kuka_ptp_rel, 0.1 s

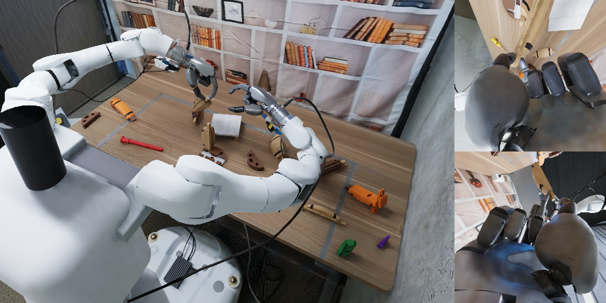R joints -2 -42 -76 -47 30 77 17, 543 -60 304, -20 87 -45, -82 -40 -41, 52, tips -66 -133 233, -64 -198 232, -28 -136 138, -7 -141 132, 7 -152 120. L joints -11 53 66 -91 -8 -22 -44, 530 42 289, -33 -22 -92, 81 -56 -16, 9, tips -58 158 216, -60 177 218, -32 148 126, -15 158 120, 5 162 111. Camera -231 -439 965, 60 31 -73, 46 -89 0

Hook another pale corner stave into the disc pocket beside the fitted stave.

R: PTP_REL {A1 0.02, A2 -0.05, A3 -0.01, A4 -0.15, A5 -0.09, A6 -0.05, A7 -0.06}
R: GRIP(55.5)
L: PTP_REL {A1 -0.57, A2 -1.85, A3 -0.01, A4 1.56, A5 -2.06, A6 -0.33, A7 -1.30}
L: GRIP(0.0)
